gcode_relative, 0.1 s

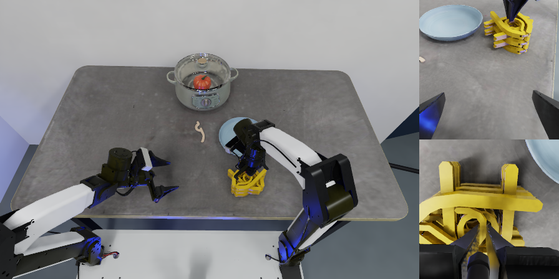R 257 -195 65, -1 -2 -100, 70 -72 1, 6. L 220 71 115, 31 -81 -50, -93 -36 2, 88. Camera -151 -42 852, 57 -1 -82, 0 -100 2

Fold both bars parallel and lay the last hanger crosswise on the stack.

T1 G91 G1 X-0.2 Y-0.4 Z-0.3 A0.0 B0.0 C0.0 S18.1
T2 G91 G1 X0.0 Y0.0 Z0.0 A0.0 B0.0 C0.0 S88.0
